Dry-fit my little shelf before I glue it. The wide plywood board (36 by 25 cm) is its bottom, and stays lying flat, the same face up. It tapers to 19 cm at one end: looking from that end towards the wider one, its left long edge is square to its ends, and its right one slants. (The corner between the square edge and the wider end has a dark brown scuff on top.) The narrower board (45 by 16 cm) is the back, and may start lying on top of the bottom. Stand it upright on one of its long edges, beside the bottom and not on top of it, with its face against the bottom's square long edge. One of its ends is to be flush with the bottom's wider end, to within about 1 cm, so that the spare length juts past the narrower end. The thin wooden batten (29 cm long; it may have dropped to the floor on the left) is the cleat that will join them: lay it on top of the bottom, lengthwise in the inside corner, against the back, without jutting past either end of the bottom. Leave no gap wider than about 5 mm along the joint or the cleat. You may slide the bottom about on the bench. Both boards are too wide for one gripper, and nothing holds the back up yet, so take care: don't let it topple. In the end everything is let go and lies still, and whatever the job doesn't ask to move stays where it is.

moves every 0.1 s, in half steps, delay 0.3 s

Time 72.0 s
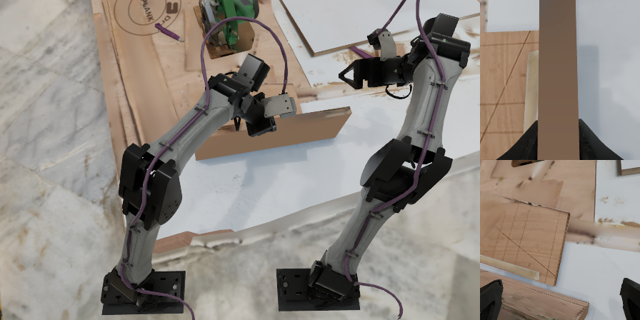C567 R573651378450570551586533539087 L522673352553584513518504402022

R500496498 L500492502
L502492502
L502494504
L502494504
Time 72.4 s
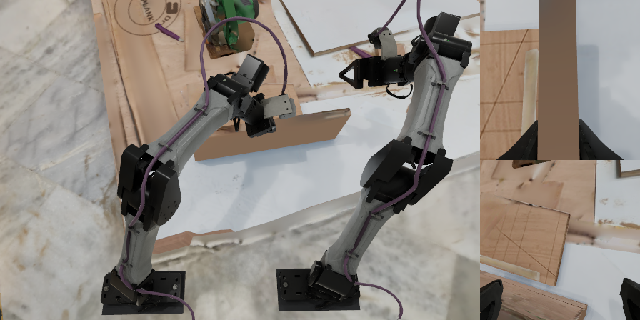C567 R573650378450570551586532539087 L522673351553584513517504402022

R502504500 L502494504
R502504500 L502496504
R500504500 L502498504
L502498504
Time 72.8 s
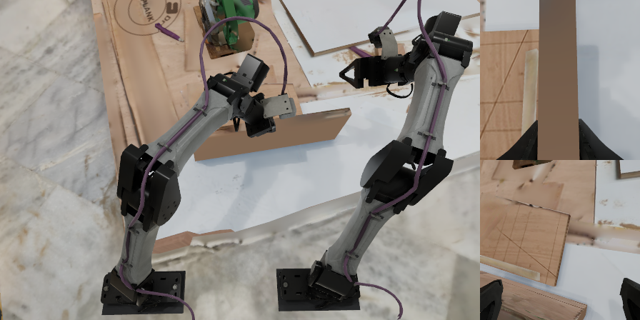C567 R573649378450570552586532539087 L522672351553584513517504402022

L502498504
R502504500 L502498504
R502504500 L502498504
L502498502
L502498502
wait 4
R498504500498498500500 L497500492502500500490
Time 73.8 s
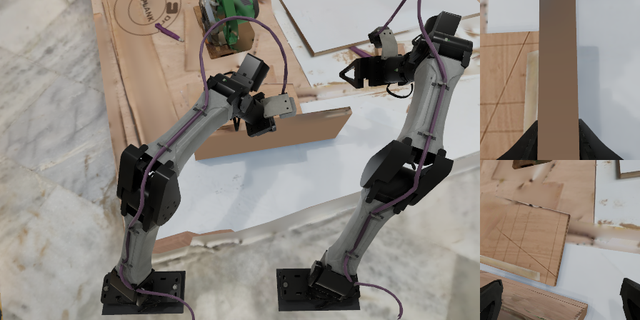C567 R573649378451570552586532539087 L522672351553584513517505402022

R494506499498496500500 L495500485506500501490
R481512494500486498500 L491502467514500503490
R469522491503478494500 L491502455522498504490
R447534485505464490494 L494502445530498505490
R426540478505454488494 L497498447534498505490
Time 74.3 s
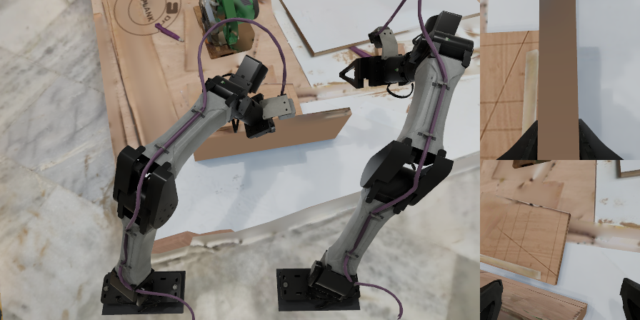C567 R573649378451570551586532539087 L521672349553583514517506402022

R416530475511448487491 L500498460540498504490
R414520471514446485494 L497502470544496504490
R419516470516446486492 L496510478546494505490
R421516470516446486495 L498514480550492507490
